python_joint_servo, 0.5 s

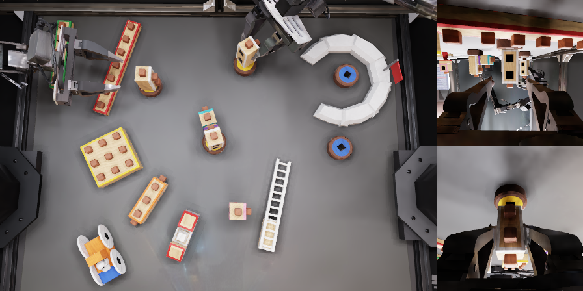R joints -50 31 -5 33 67 83, 298 -69 72, -30 42 -86, -83 -55 2, 31. L joints 77 17 51 -93 69 157, 244 206 78, -4 -96 -26, 100 -5 1, 50. Camera 3 0 712, 14 0 -99, 0 -100 0
right.servo_j([-0.879, 0.537, -0.083, 0.569, 1.162, 1.445])
right.gripper.move(0.031)
left.servo_j([1.348, 0.289, 0.892, -1.624, 1.212, 2.738])
left.gripper.move(0.050)

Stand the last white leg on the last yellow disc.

right.servo_j([-0.878, 0.559, -0.081, 0.567, 1.159, 1.441])
right.gripper.move(0.000)
